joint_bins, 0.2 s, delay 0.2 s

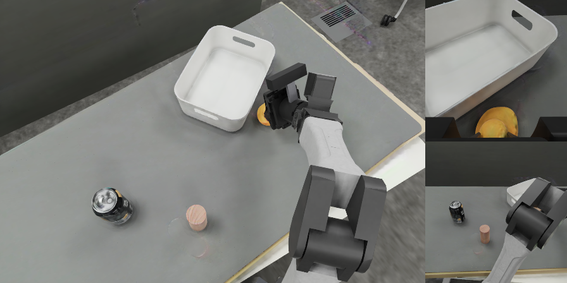R joints -67 117 80 -10 -32 -30, 264 -429 48, 72 -31 -62, -41 -91 -1, 30. Camera 149 -1 759, 25 -34 -91, -81 -58 -1

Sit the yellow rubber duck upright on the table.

125 110 116 115 123 121 70
